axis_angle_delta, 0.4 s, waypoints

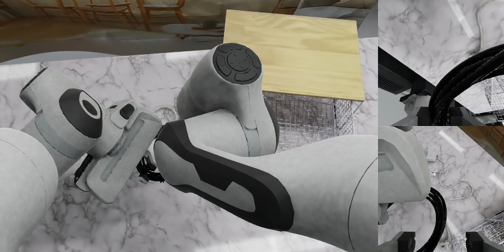R 433 19 284, 18 25 -95, 80 -59 0, 50. L 357 103 231, -38 -60 -71, 83 -55 2, 17. Camera 87 40 960, 45 -4 -89, -9 -100 0

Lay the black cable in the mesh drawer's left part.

right position: 1.2 0.9 -0.7; rotation: -0.28 0.29 0.91 1.7; gripper: 5.0
left position: 1.1 1.1 -0.8; rotation: 0.31 0.67 -0.67 1.5; gripper: 0.0
